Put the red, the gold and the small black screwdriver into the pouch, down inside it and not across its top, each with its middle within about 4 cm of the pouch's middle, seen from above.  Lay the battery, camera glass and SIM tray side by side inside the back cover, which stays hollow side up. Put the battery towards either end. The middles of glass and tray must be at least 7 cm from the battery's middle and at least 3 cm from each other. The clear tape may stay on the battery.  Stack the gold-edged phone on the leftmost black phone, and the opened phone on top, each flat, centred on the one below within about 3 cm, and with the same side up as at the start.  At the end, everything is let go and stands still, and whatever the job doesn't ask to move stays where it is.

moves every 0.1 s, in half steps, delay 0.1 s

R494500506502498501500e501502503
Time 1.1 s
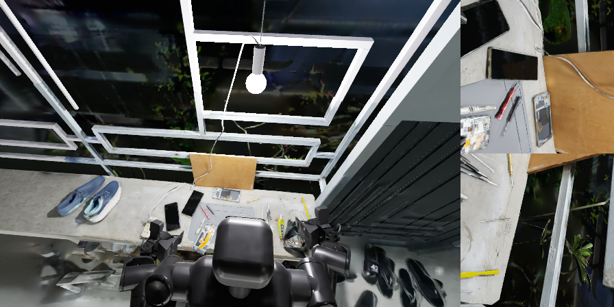C552 R593756356484558580598501519105e580747240 L429757341529558576594498466105e428727219

R475502522502492504500e503504514
R449504544505482508500e508508533
R420502566510472511500e510512548
R394502578511464513500e513514562
R369502584511456516500e517512576
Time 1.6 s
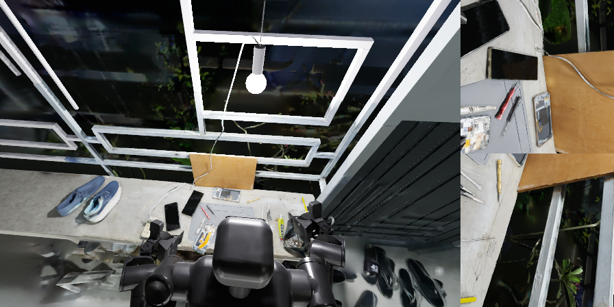C552 R581756365469553579594505533105e581749247 L429757341529558576594498466105e428727219

R351498587512450515500e519508587
R336498580512446512500e520504597
R327500568511444509500e522496602
R328506552509442508500e524488606
R338518534506442501500e525480609
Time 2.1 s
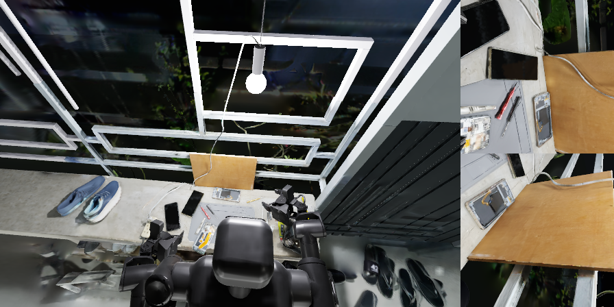C552 R542756384431539561569510572105e586749269 L429757341529558576594498466105e428727219

R360532522505444496500e525472609
R384544509502446492500e525462605
R418558504501452487500e525454600
R453568504500458481500e525448593
R491574506499464478500e525444586
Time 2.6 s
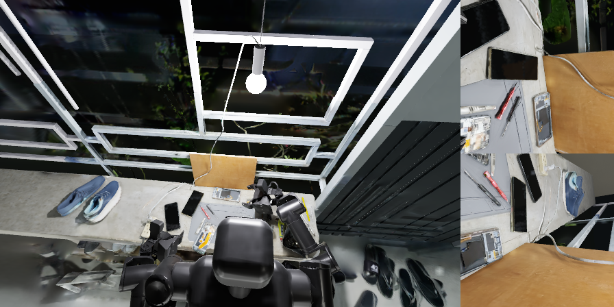C552 R512766387412541525530506595105e592741293 L429757341529558576594498466105e428727219

R526574511500470474500e526440577
R557572518499478471500e525438567
R579560525500484474500e524440557
R596550531501488475500e520442548
R602538532501494475500e518448539
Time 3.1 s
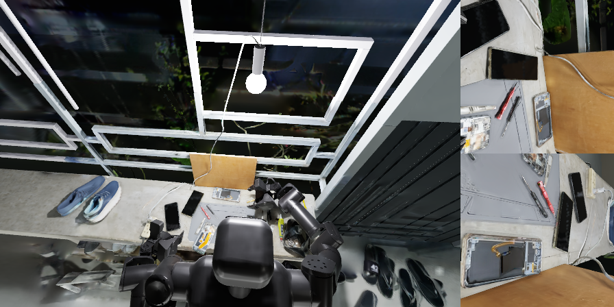C552 R522783390419558505508503600105e598728310 L429757341529558576594498466105e428727219

R599526530502496478500e517454529
R586514524502498482500e514462523
R569508521501500487500e511470516
R542504512501500491500e506482509
R518502504e502492504
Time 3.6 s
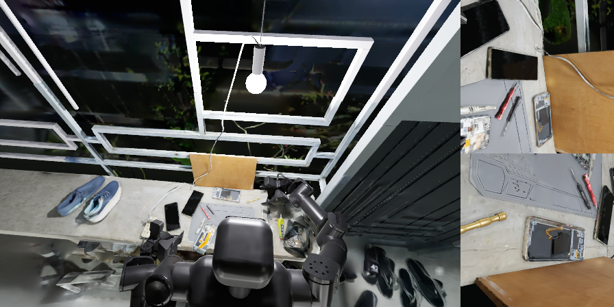C552 R542788395428570504506500600105e601718316 L429757341529558576594498466105e428727219

R506500501
hold
hold
hold
hold
R494504499500498500480
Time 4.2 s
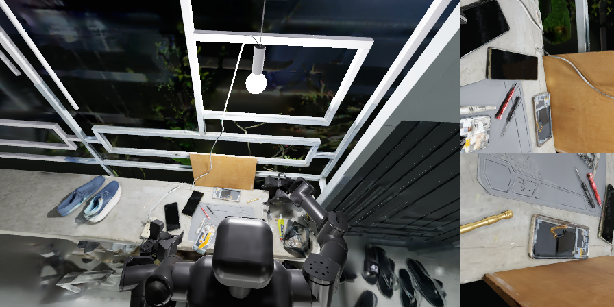C552 R543788396429571504506500600105e601718316 L429757341529558576594498466105e428727219

R488510497500498500480
R483512494500498500464
R483514494502500501475
R478518494502500501465
R472520492500498500476
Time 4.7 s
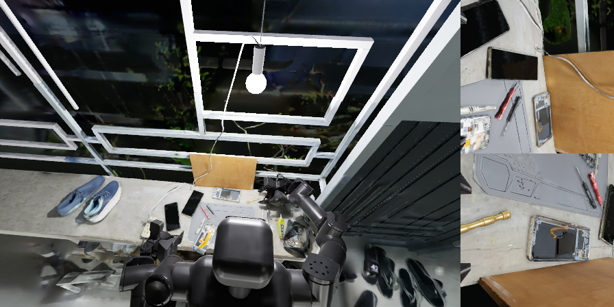C552 R541790395429571504506500600064e600719317 L429757341529558576594498466105e428727219

R465526495500498500481
R465532500500500500492
R475532499
R487528499
R496520500500500500487
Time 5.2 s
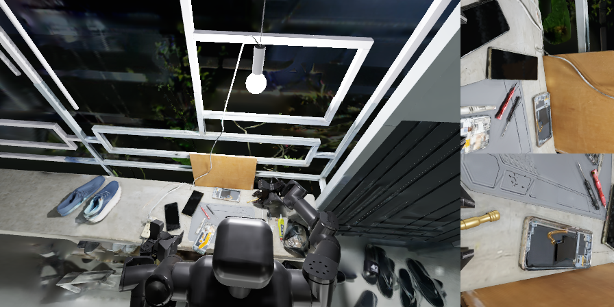C552 R534796395429570504505499600042e595721318 L429757341529558576594498466105e428727219

R500522496499500497487
R504522493498500496461
R508522491498502496467
R500500500500500500500
R500500500500500500512
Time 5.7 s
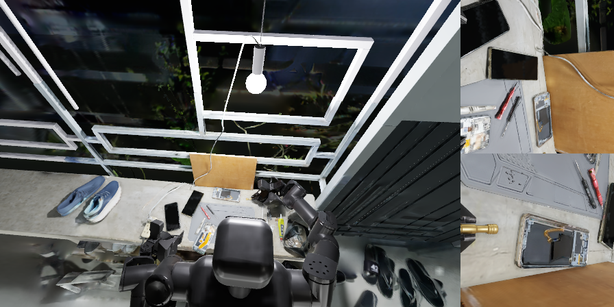C552 R533795396428569504504498600009e594722319 L429757341529558576594498466105e428727219

R501492498500500500512
R500492500500500500510
R499494502
hold
R500502500500500500487
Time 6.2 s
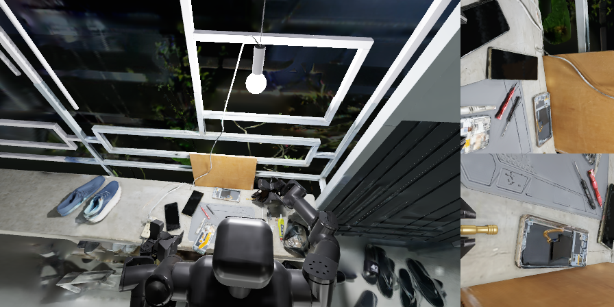C552 R533795395428569504504499600020e594721319 L429757341529558576594498466105e428727219

R500506500500502500487
R501508498498502499494
R499510497
R499514497
R500500500
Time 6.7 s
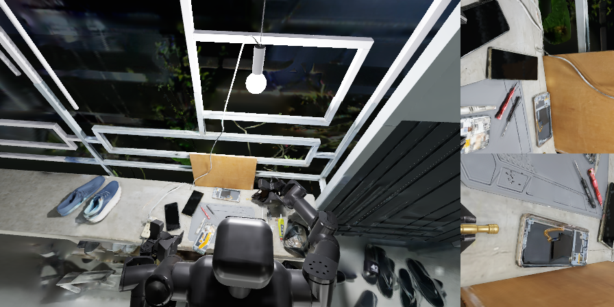C552 R533795396428569504505499600010e594721319 L429757341529558576594498466105e428727219

R500500500
hold
hold
hold
hold
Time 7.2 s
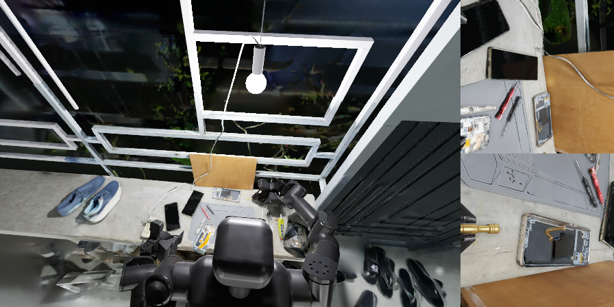C552 R534795396428570504505499600010e594721319 L429757341529558576594498466105e428727219

R498502499502500501490
R498504499502500501490
R500504500500500500492
R502504501500500500492
R500502500500500500492
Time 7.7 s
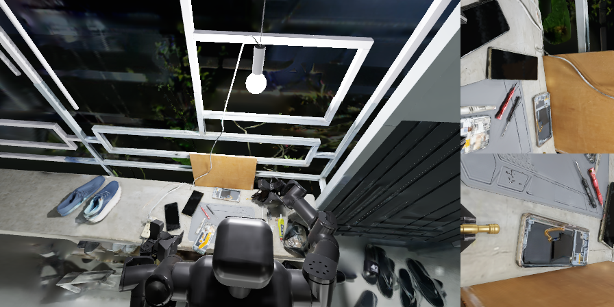C552 R533795396428569504505499600009e594722319 L429757341529558576594498466105e428727219

R501502498
hold
hold
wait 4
R504474498499502497492
R506446494498504496492
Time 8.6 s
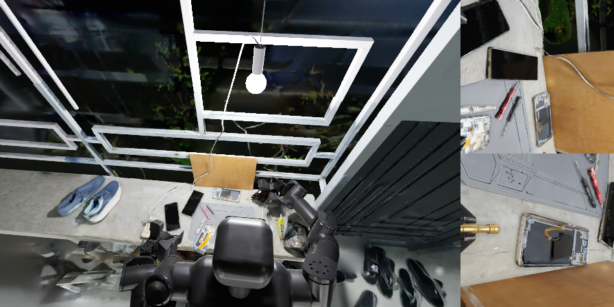C552 R533795396428570504505499600009e595721318 L429757341529558576594498466105e428727219

R519434472501516494492
R517450473506516494492
R531458442504522490492
R545458419506540487492
R560456398506548483492
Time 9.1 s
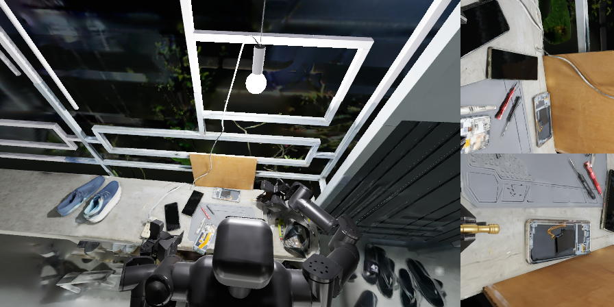C552 R541785388437576519525496597009e613714306 L429757341529558576594498466105e428727219

R557462387502548482492
R556462389502546482492
R560464394502548482492
R562466395499548483492
R562466395494550482492
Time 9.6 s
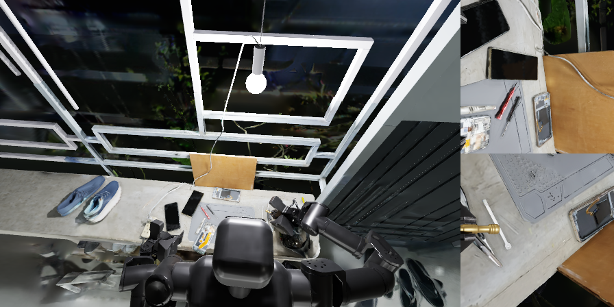C552 R559777362467583544565486574009e631701283 L429757341529558576594498466105e428727219

R564466396493550481492
R563466398492550483492
R564468399491552485492
R565472397491552485492
R564474396488552485492
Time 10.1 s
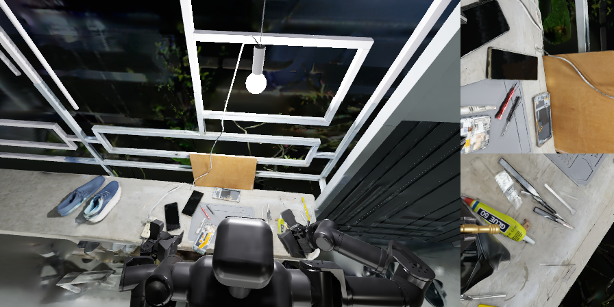C552 R576769336504589546590477537009e636683270 L429757341529558576594498466105e428727219

R549480413487542490492
R537484436491532492492
R518490467495516497492
R503496488
hold
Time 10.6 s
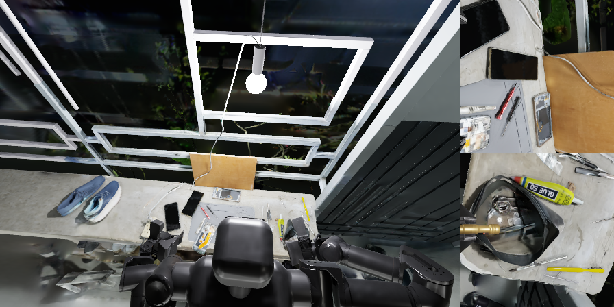C552 R586765320522591536595472512009e636669264 L429757341529558576594498466105e428727219

R496498502
R496498502
R498498503
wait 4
R499504525500498500492
R499508551502496501492
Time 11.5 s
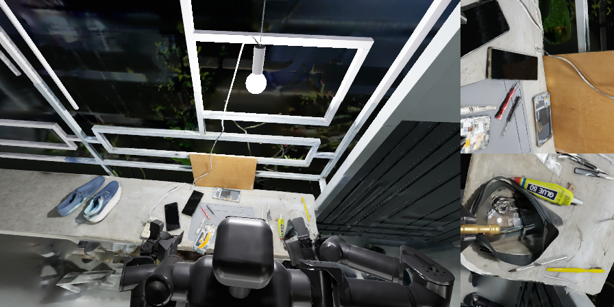C552 R586765321522591535595472513009e636670264 L429757341529558576594498466105e428727219

R505524561503496499492
R505542553503496499492
R503550542
R502550532
R504550528
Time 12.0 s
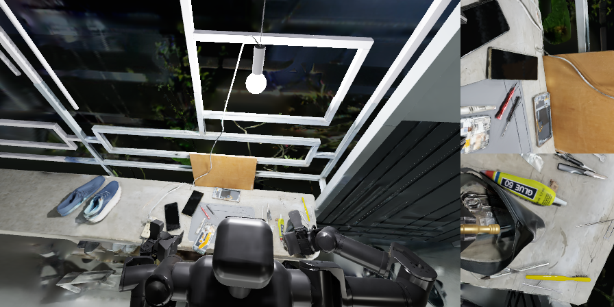C552 R586773333520590538595472516009e636684270 L429757341529558576594498466105e428727219

R504550528
R504550528
R501548529
R498542518513498501492
R495536509527492505492
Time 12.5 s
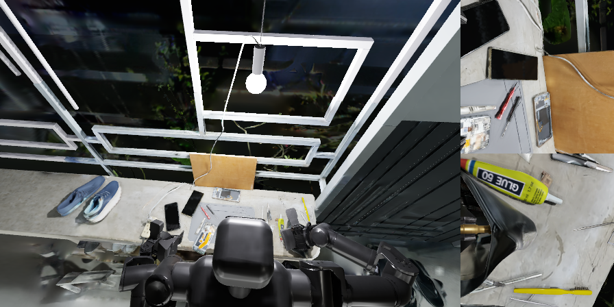C552 R586784342520589540595472515009e634696273 L429757341529558576594498466105e428727219

R493532481523490505492
R494526475520492503492
R495518481511496502514
R502514482500500500509
R504504493498500499506
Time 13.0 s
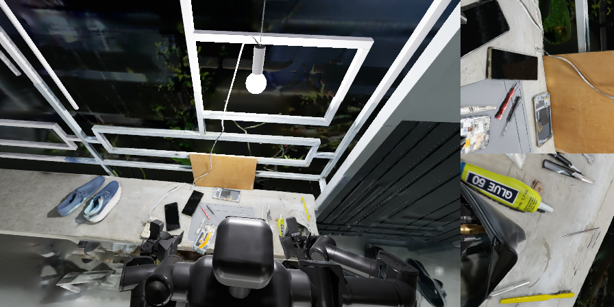C552 R584789341514581557595473515014e635695269 L429757341529558576594498466105e428727219

R504502498
R504502498
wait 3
R502474489
R499448478
R497426475
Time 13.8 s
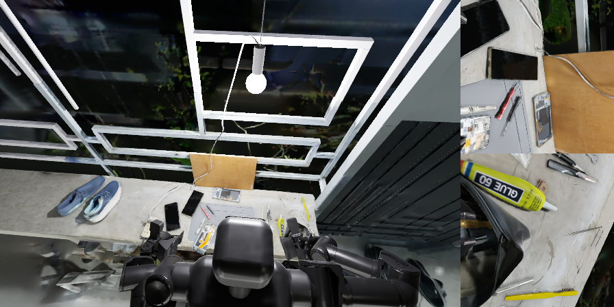C552 R585787339515582556595472515017e635692268 L429757341529558576594498466105e428727219

R497420475
R497426505501504503505
R494434536499508506505
R495460593501512510514
R494484632503514514511
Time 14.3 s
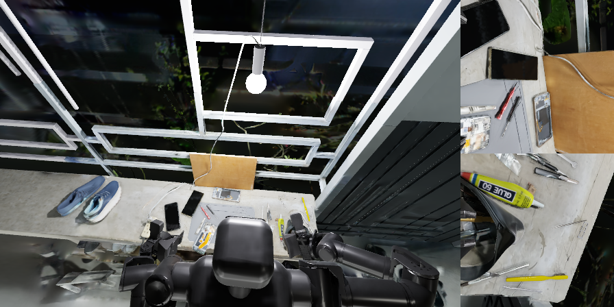C552 R584772339514584552596476512022e636682268 L429757341529558576594498466105e428727219

R495508650505518515517
R496524648502518515512
R493536641500518516517
R493536641501518517511
R492538636501518517516
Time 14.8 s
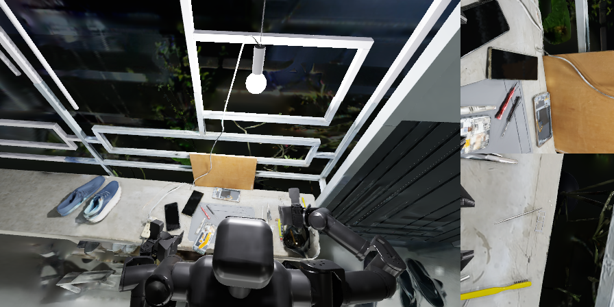C552 R583777373511586550599489498046e629705283 L429757341529558576594498466105e428727219

R494542632501518514511
R495538605500514512512
R495534577502510508507
R498520541502506504500
R496506514
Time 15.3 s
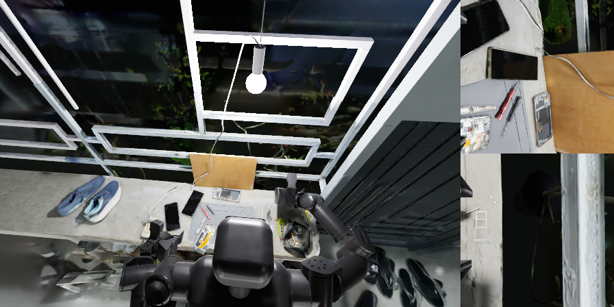C552 R582787398508586550599499486063e617716300 L429757341529558576594498466105e428727219

R498498503
R496498502
R496498502
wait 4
R502512513
R502524527
R503534533
R502536534497502501500
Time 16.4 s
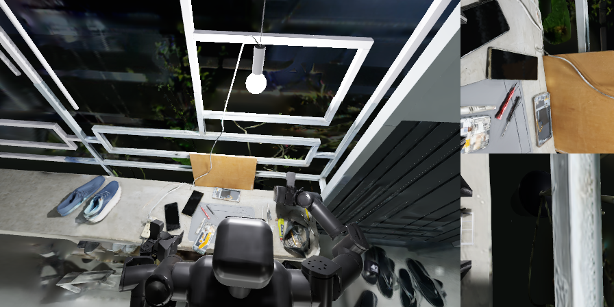C552 R582790402507586550599500486064e614718303 L429757341529558576594498466105e428727219

R503532523
R503526511
R502518504
R500512500
R500506500500500500462
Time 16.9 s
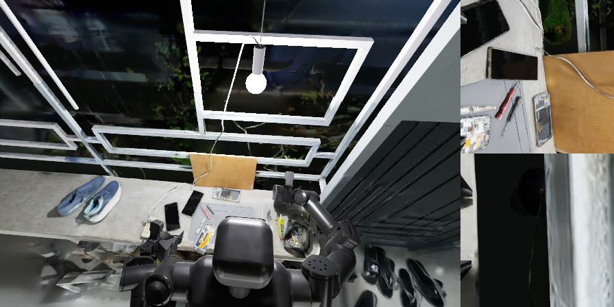C552 R582797406508587549599500485064e609720307 L429757341529558576594498466105e428727219

R501504498500500500462
R501504498500500500473
R499506494499500502490
R499508494
R500508493
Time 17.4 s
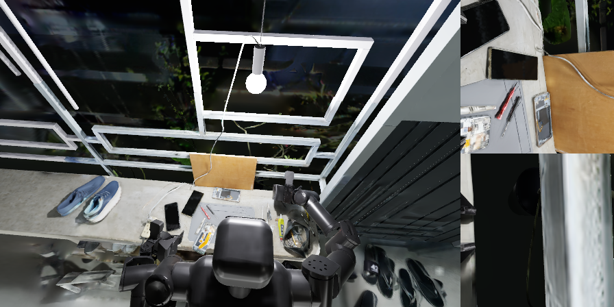C552 R582796407508586550599500485027e609720307 L429757341529558576594498466105e428727219

R500508493
R499508494
R499508494
R500508493
R500508493
R500508493
R499508494
R499508494
R500508493
R498488496498498499521
R497468501498498499521
R500448496500500500531
R502438489502502501521
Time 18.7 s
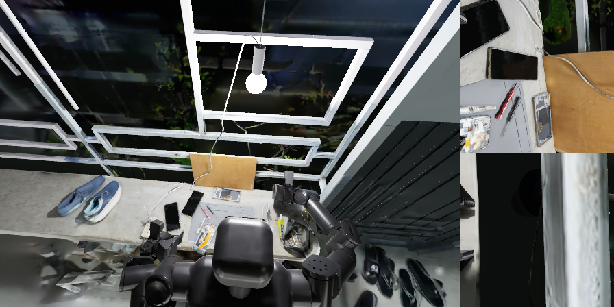C552 R582793406507587549599500485047e610719306 L429757341529558576594498466105e428727219

R500464465501500498513
R496490446
R497506458
R500504484
R503498499
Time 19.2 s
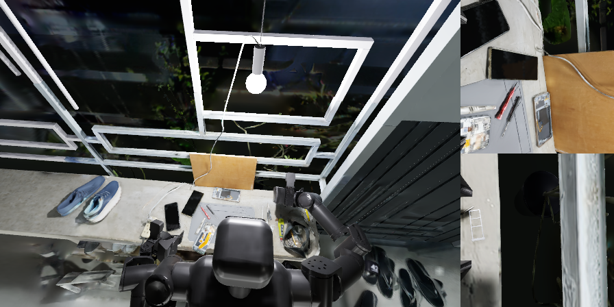C552 R581788398508587549599499486064e616717301 L429757341529558576594498466105e428727219

R503496502
R503498499
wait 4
R501492503497482501500
R501484503494464501500
R510480511497450498494
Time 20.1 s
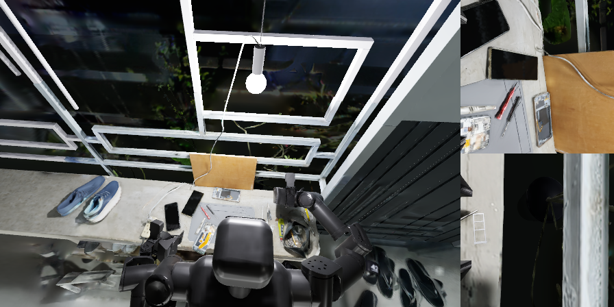C552 R580787398502588548600500495064e616715302 L429757341529558576594498466105e428727219

R511484513497442498494
R511492509495438497492
R511494509495438497495
R509496508494438494493
R509496508495438492495
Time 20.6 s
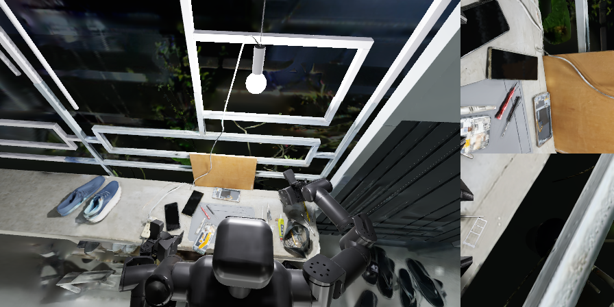C552 R581785399478590538588501548055e618706307 L429757341529558576594498466105e428727219

R506496509497436493493
R506500509497436493495
R509502505495438492493
R509502505495438492495
R509504508498438492493
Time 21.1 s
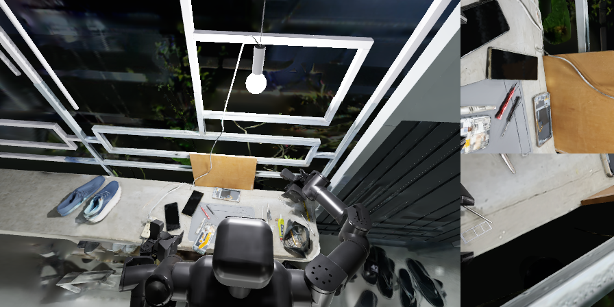C552 R581784400464592518546501589046e615700314 L429757341529558576594498466105e428727219

R511506509500438493495
R507512507500448493494
R509518508500460493500
R505512503498480496500
R504506500
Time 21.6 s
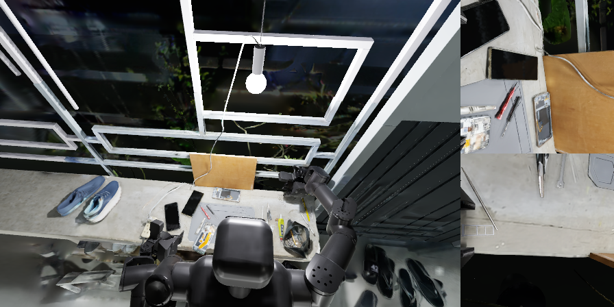C552 R582786402465594501501500600038e606702322 L429757341529558576594498466105e428727219

hold
hold
hold
R491518499
R484532500
R479540499
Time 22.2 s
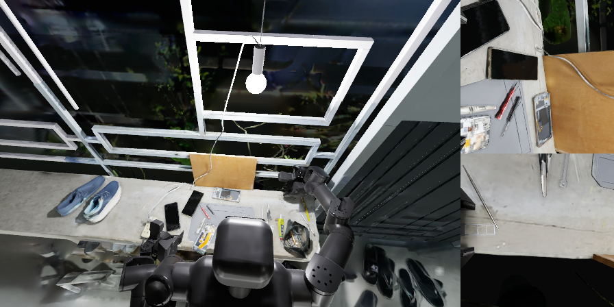C552 R582789402465594500501501600037e603703324 L429757341529558576594498466105e428727219

R484540500501500498500
R491532499
R497526498
R500516500
R500510500
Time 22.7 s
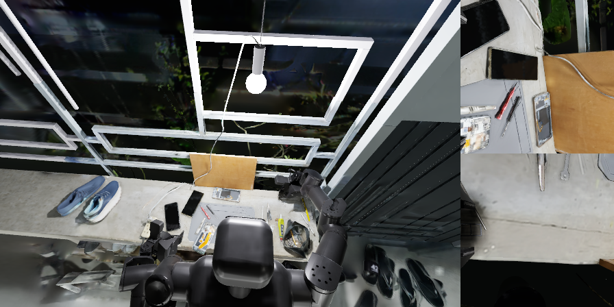C552 R579796402466594500501500600037e598707325 L429757341529558576594498466105e428727219

R499506502501500498463
R499504502501500498463
R499506497498498499475
R499506494498498499487
R499506494498500499487
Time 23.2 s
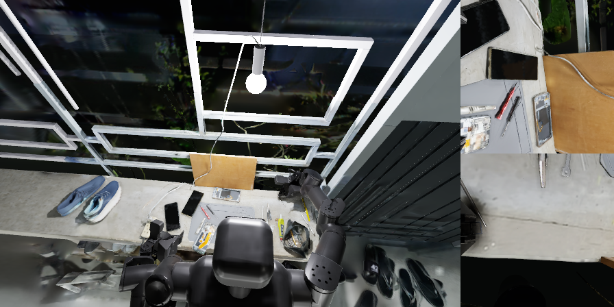C552 R579797402466594501501500600014e597708325 L429757341529558576594498466105e428727219

R499506494500500500487
R499506494
R499506494
R500506496
R500506496
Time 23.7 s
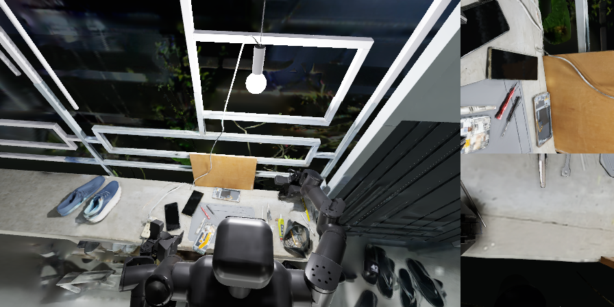C552 R579797402466594501501499600014e598707325 L429757341529558576594498466105e428727219

R498476496
R498446496497500501490
R462430486
R427434474502504501490
R389458460502502501490
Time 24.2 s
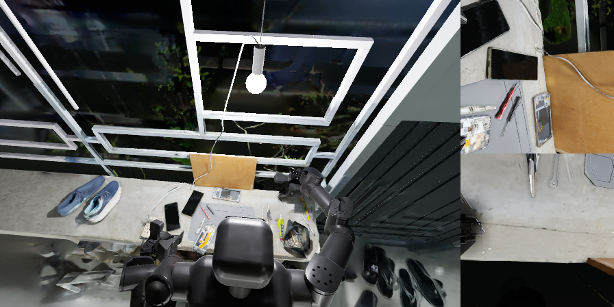C552 R575789399466594500503501600014e604703323 L429757341529558576594498466105e428727219

R378476458502502501490
R372488464501504503490
R371492473502506501490
R366494481502504501490
R363496486501504503490
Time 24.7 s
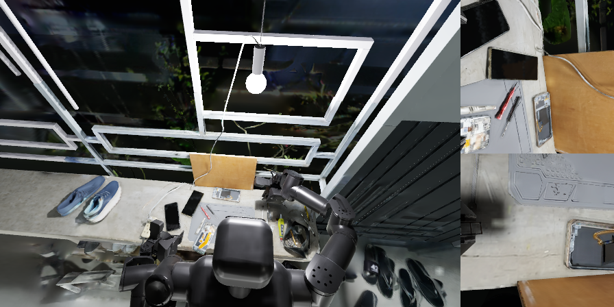C552 R546785391467594502509501600014e604702323 L429757341529558576594498466105e428727219

R367498498501506503490
R369498504499506502490
R372498518500506500490
R376498527502506501490
R403498525
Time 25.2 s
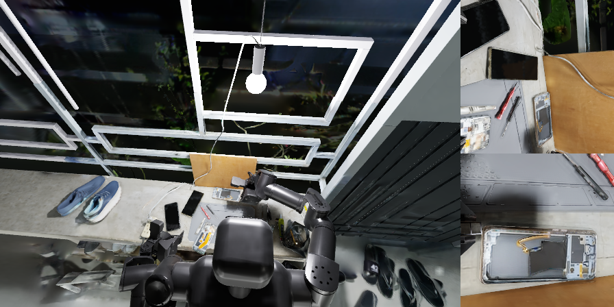C552 R513786392467594504514501599014e585706332 L429757341529558576594498466105e428727219

R426500521500506500490
R466500514
R487496506
R504498505
R504498505
